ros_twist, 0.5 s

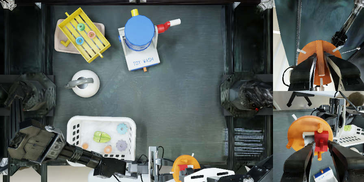R -229 -136 317, -26 33 -91, 6 94 33, 22. L -243 -138 256, 10 -95 28, 97 2 -26, 12. Camera 8 16 870, 1 -1 -100, 0 -100 1

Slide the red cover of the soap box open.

right_twist: {linear: {x: -0.001, y: 0.018, z: 0.006}, angular: {x: -0.01, y: -0.01, z: 0.00}}
right_gripper: {position: 0.013}
left_twist: {linear: {x: 0.001, y: 0.000, z: -0.001}, angular: {x: 0.00, y: 0.00, z: 0.00}}
left_gripper: {position: 0.000}
